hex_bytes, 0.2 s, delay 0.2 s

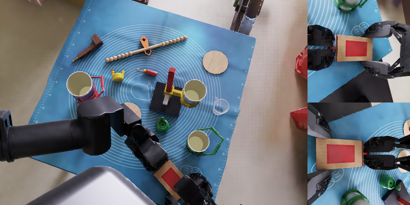R 80 935 -12, -34 86 37, 74 0 67, 70. L 11 920 63, 34 86 -38, -74 0 -67, 6. Camera 941, 0 96 28, 100 0 0

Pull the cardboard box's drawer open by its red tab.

7FE7FC800800800800A776CF80374F800800800FFF
